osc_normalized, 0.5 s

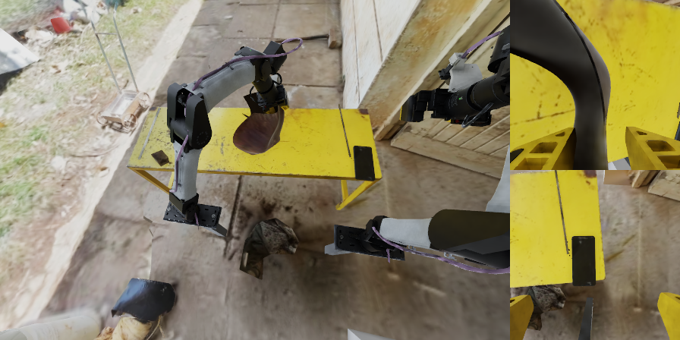R 279 -352 298, 44 0 -90, 2 -100 0, 94. L 412 37 146, 19 -33 -92, 13 -92 36, 37. Camera -116 -9 707, 42 15 -90, 17 -98 -8

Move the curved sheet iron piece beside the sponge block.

[0.000, 0.000, 0.000, 0.000, 0.000, 0.000, -1.00, -0.001, -0.004, -0.005, 0.000, 0.001, -0.004, 0.34]
